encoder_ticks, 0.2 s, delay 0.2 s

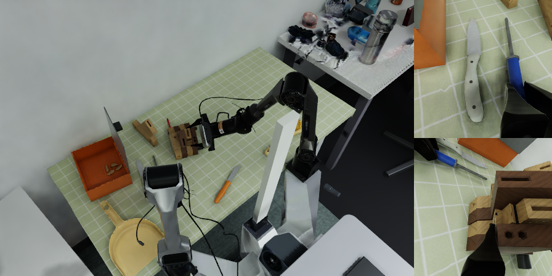R joints 34 103 -37 -14 -31 -35, 344 -35 91, 64 57 -52, 75 -33 57, 64. L joints -34 101 -16 -14 -38 3, 285 161 18, 67 -24 -70, -35 -94 -1, 17. Camera -321 443 1147, 47 -39 -79, -64 -77 0
2432,3217,1624,1894,1692,1653,64,1666,3200,1865,1889,1615,2083,17

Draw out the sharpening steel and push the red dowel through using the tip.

2431,3215,1622,1892,1691,1652,87,1668,3201,1869,1896,1603,2075,32
